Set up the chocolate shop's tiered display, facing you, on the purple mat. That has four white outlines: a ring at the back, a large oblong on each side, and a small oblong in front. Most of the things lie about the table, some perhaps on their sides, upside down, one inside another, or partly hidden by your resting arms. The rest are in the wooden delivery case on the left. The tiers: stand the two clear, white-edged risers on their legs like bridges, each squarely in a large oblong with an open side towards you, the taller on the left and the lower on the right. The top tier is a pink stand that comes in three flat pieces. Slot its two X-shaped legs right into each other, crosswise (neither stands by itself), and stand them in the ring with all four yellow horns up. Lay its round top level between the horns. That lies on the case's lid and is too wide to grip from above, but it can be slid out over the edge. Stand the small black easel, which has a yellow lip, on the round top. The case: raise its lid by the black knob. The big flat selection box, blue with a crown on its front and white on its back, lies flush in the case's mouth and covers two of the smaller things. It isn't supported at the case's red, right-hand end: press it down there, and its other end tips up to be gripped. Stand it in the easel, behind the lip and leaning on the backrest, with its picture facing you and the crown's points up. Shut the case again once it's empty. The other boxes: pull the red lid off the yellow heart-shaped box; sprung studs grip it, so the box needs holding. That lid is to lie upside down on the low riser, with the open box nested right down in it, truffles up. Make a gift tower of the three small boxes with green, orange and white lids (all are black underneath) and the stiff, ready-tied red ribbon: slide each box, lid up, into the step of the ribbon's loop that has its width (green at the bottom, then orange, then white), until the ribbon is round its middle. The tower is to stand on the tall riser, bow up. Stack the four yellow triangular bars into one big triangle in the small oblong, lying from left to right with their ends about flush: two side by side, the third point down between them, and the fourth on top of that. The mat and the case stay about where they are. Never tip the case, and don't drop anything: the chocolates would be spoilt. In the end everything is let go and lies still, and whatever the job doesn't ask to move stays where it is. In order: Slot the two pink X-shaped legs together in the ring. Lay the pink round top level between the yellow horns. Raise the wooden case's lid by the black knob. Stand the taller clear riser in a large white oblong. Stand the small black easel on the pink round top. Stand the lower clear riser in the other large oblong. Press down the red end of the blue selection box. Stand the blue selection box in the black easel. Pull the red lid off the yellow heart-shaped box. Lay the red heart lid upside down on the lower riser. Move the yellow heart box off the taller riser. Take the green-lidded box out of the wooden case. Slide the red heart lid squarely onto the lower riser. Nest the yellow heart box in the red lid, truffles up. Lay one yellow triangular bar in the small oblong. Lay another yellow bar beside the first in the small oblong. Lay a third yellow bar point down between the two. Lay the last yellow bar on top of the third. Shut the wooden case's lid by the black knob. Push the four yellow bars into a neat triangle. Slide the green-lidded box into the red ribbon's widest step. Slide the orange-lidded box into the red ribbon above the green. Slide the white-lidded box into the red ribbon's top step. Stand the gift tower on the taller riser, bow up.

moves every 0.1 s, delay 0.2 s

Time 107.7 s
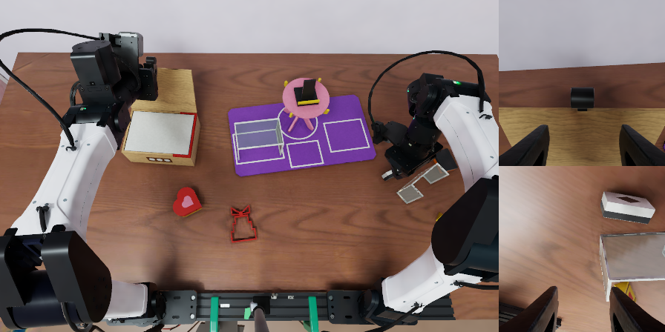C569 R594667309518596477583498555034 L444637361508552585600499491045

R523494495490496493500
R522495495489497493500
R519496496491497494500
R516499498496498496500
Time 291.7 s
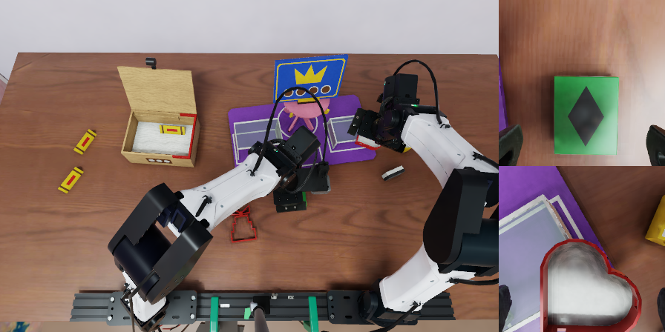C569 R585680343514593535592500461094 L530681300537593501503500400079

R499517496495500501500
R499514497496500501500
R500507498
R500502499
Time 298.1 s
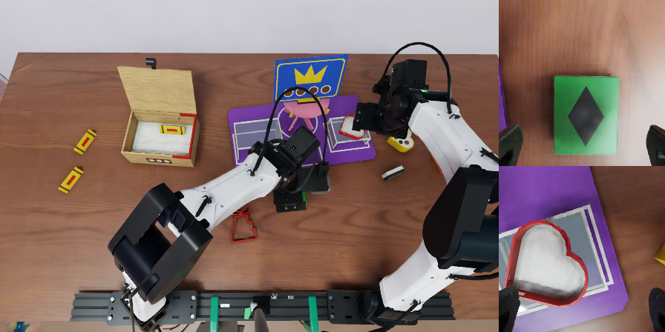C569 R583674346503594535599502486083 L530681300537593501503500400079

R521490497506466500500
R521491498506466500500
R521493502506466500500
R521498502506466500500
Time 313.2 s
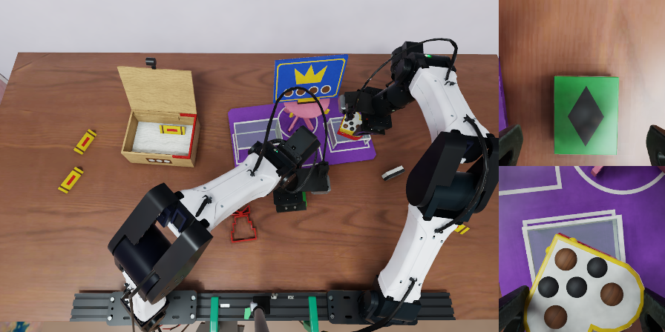C569 R573678348469595508500491600069 L530681300537593501503500400080

R503503504499499506490
R505503503499499506490
R504502503500499505490
R504501503
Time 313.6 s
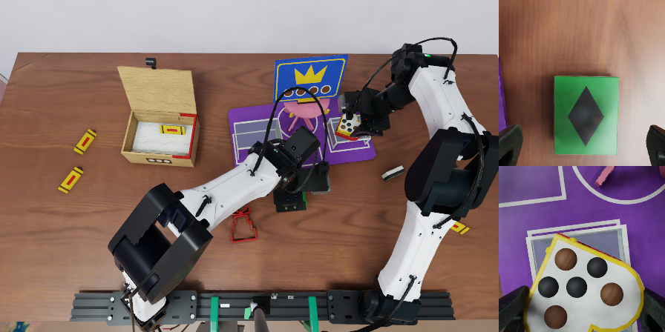C569 R572679348463593505500495600069 L530681300537593501503500400080

R504501503
R504501503
R505501503
R504501502
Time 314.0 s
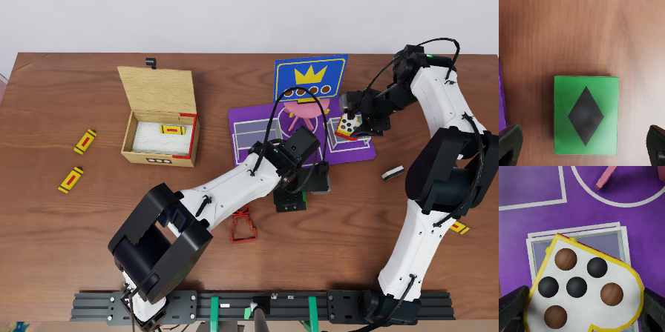C569 R572679348460592505500495600069 L530681300537593501503500400080

R504501501
R502501501
hold
hold
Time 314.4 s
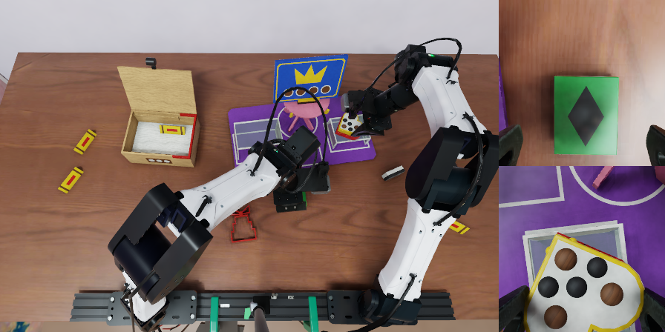C569 R573679349459591505500494600069 L530681300537593501503500400080

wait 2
R502502500498500502490 L485501501502493499500
R503503500497500506490 L470502502505485498500
R502503501498500506518 L455501502506478499515
R501502501499500504518 L451495508508474498515
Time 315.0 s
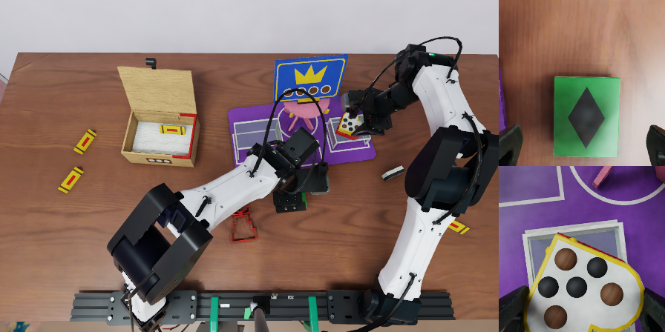C569 R573679349458591504500496600069 L529683300538593502505500400080

R499501500500500501516 L452494510509473498507
R497499500 L450497509509472499500
R497498500 L464499507506479500500
R497498500 L463499507506479500500
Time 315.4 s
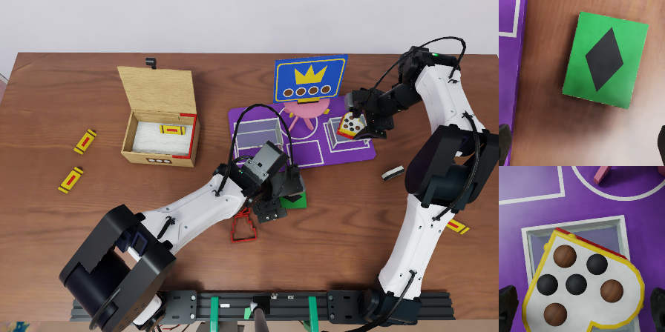C569 R574680349455590502501498600085 L515683300538590518527508404094

R497498500 L460499508507478499500
R497498500 L466498506505482500500
R497499499 L464498508506480500500
R498499499 L461499508508478499500
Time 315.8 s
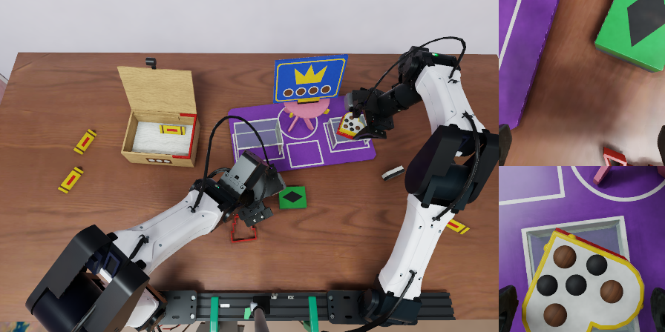C569 R574680349455589502501498600086 L505684300534589530545512412094

R499499498 L465499505506481500500
R504489498 L463499506506480500500
R508479497 L459499508508478499500
R507480501 L465499506506482499500
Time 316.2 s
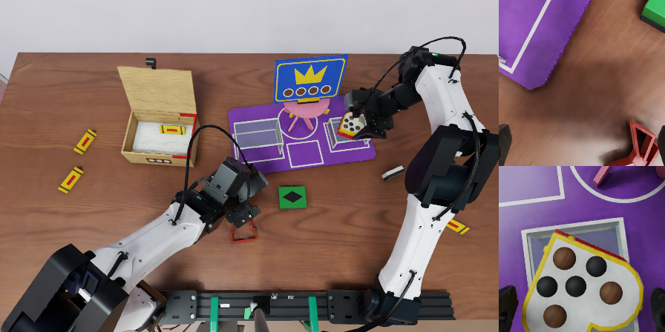C569 R574680349455589502501498600086 L496684301530586541560516421094

R513473506504500499500 L462499505506480500500
R516467504503500499500 L459499506508478499500
R514474506504499499500 L465500504507482500500
R512488507503499499500 L462501504506480500500
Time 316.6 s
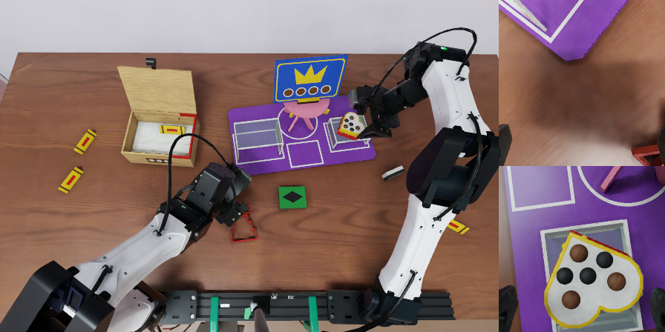C569 R575673347454589500501500600086 L486685303523583550573520434094

R508498502 L458500505507478499500
R506502502 L464500503506481500500
R509505500496507499500 L462500503507480500500
R511507497492515498500 L458500504508478499500
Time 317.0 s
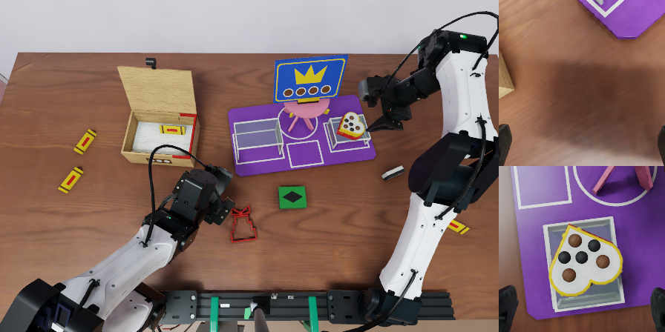C569 R578666348454589502500498600086 L476685303514580559584522450094

R510508496492514498500 L464500502506482500500
R511508493490517498462 L462500501506481500500
R513504492489520497462 L458500503508479500500
R512500494492517496483 L464500501506482500500
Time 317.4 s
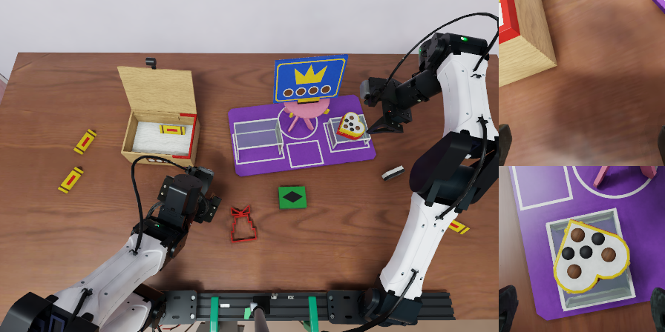C569 R579668347454589501509504599076 L466686304505576565591523466094

R513497494492519495500 L462502499505481500500
R513495493491521495500 L457500501507478499500
R511492494493517496500 L464500500506482500500
R513493494493518495500 L463502498505481500500
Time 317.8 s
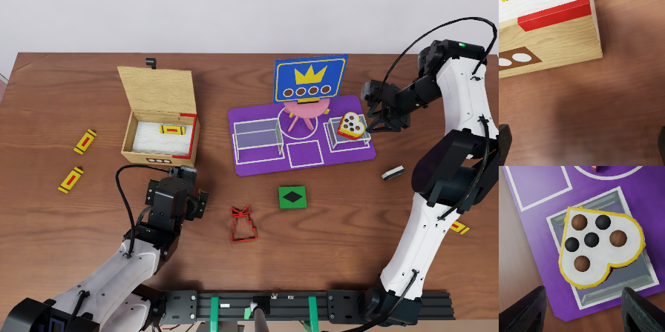C569 R581672345455589498525515595048 L456686306494571570596523484094

R514495493492520495500 L458503498506479500500
R512494494494517495500 L464504497504482500500
R513493494493519495500 L462507494503481500500
R514494493491521495500 L458506496505479500500
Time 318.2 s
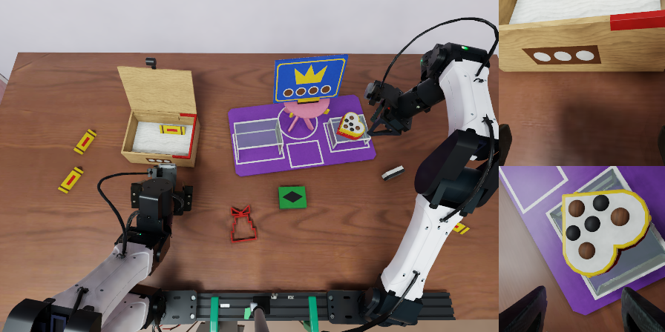C569 R583673343456590496541524588048 L446686308482566573598522504094

R512493494493517495500 L465506495503482500500
R513494493492518495500 L463508492502481500500
R514495492491520495500 L458506494504479499500
R512494494493516495500 L466506494503482500500
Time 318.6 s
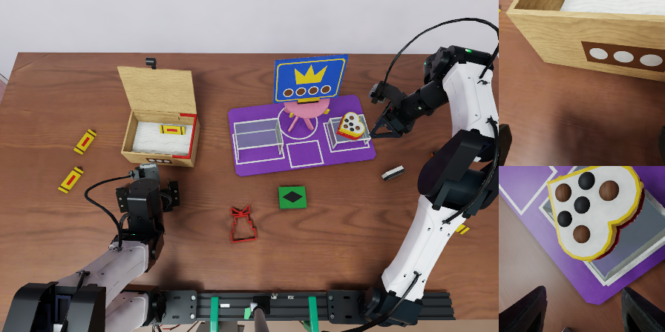C569 R585674341457590495556530577048 L436687308471562573596519522094

R513494493492518495500 L465507492503481499500
R513495492491521494500 L459505494505479499500
R511494493493517495500 L465505493503482499500
R513494492492518495500 L465505493503481499500
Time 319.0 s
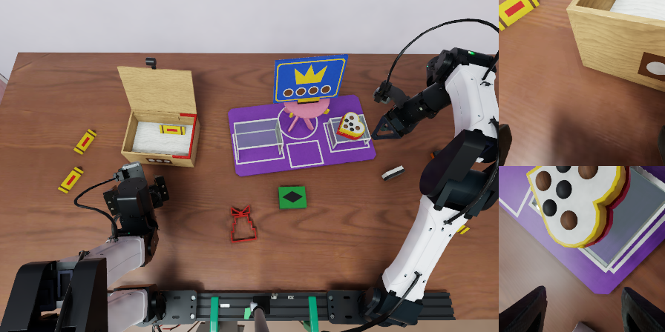C569 R587675340458591494568536564048 L426687309460559570591516539094

R514494492491520494500 L460500498507479499500
R512494493493516495500 L466499499506482500500
R512495492492518495500 L463497501506480500500
R513495490490520495500 L458496502508478500500
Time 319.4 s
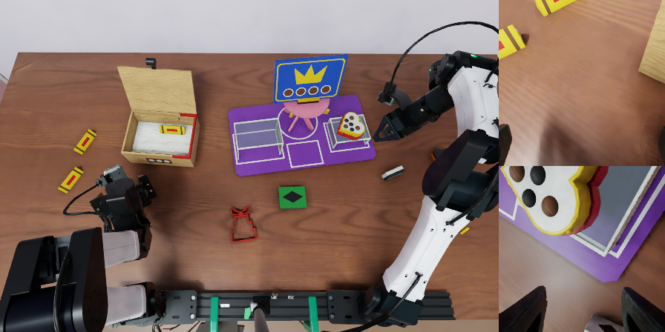C569 R589676338459591492579539548048 L415690307449558564583513555094

R511494492492517495500 L464495502507481501500
R512495491491518495500 L463496501507480500500
R512497489490520495500 L458497500508478500500
R511496491492516495500 L464496500507481500500
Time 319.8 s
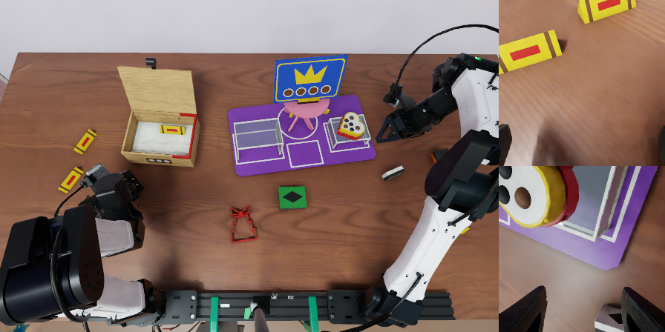C569 R591677336460591491586541530048 L406691308439556557572509569094

R512496490491518495500 L463497499508480500500
R513495491490520495500 L458497499509478500500
R511495491492516495500 L465498499507482501500
R512496491491518495500 L472499501505488502500
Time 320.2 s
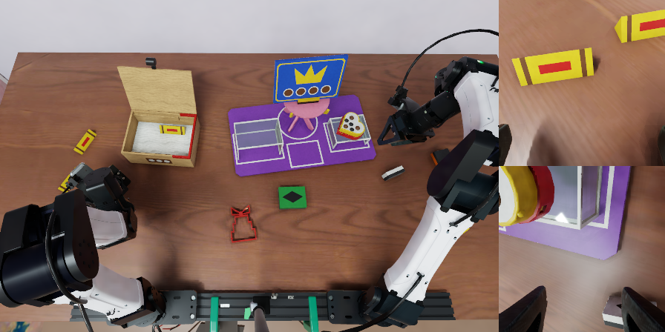C569 R593678334459591489590542511048 L396691309431554549559503580094

R512498489489520495500 L477503504503493502500
R514498488487523495500 L481503503501494501500
R515500487486525494500 L488501501501496501500
R515502487485526494500 L492498501501497501500
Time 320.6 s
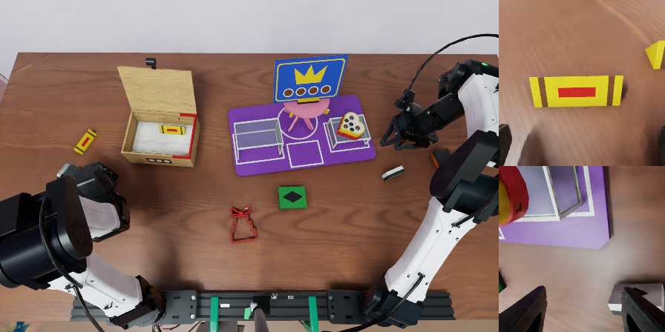C569 R595678333459590487591540491048 L388693310426552543550500586094

R515503486484526494500 L493499499501497501500
R514503486484526495500 L493498500501497501500
R514506486484526495500 L494498499501497501500
R514508486483526495500 L495498500
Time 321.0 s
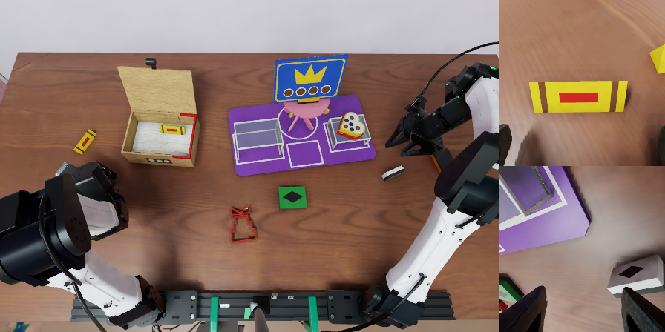C569 R598678330458590486587535464048 L387693311426551543550500587094

R514508485483526496500 L496499499
R514510485482526496500 L497499499
R513512484482526496500 L498498499
R512513484482525496500
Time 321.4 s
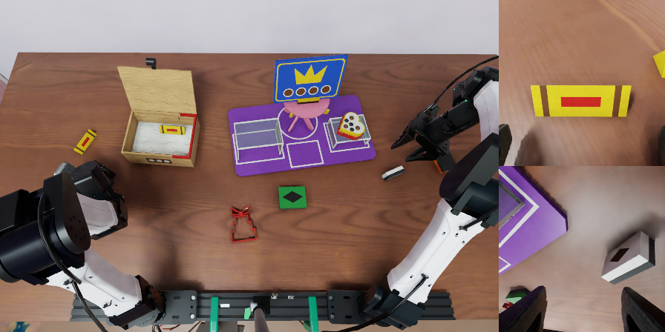C569 R602679328457589485575526439048 L386693311425551542549499587094

R510514485483522497500
R510513487485519497500
R509513487485517498500
R509513486485517498500
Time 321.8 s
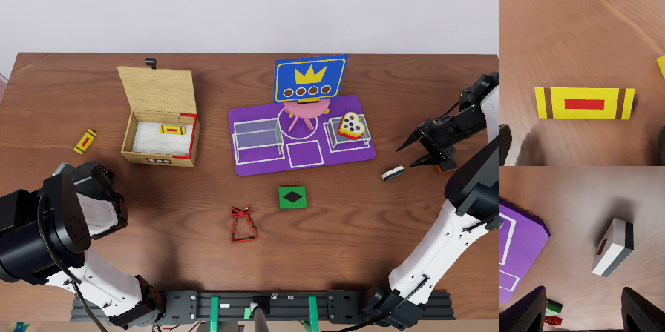C569 R605680325455588485559516421048 L386693311424551541548499588094

R509513487486517498500
R508511489488513498500
R506510491491508498500
R504510492493504499500
